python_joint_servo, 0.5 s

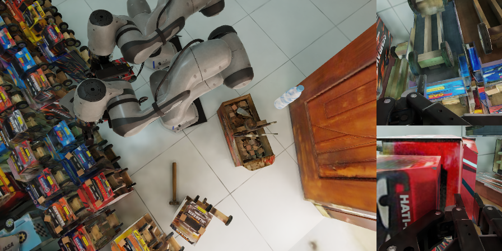R joints 2 -75 41 -163 40 117 88, 262 26 326, 41 11 -91, 87 25 42, 15. L joints 1 -64 8 -161 6 126 8, 348 250 389, 47 1 -88, 3 100 3, 88. Camera 13 528 1229, -7 -20 -98, -95 30 1
right.servo_j([0.033, -1.304, 0.709, -2.846, 0.706, 2.043, 1.530])
right.gripper.move(0.015)
left.servo_j([0.020, -1.110, 0.143, -2.814, 0.099, 2.196, 0.131])
left.gripper.move(0.088)

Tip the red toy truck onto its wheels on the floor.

right.servo_j([0.061, -1.290, 0.637, -2.873, 0.706, 2.058, 1.367])
right.gripper.move(0.000)
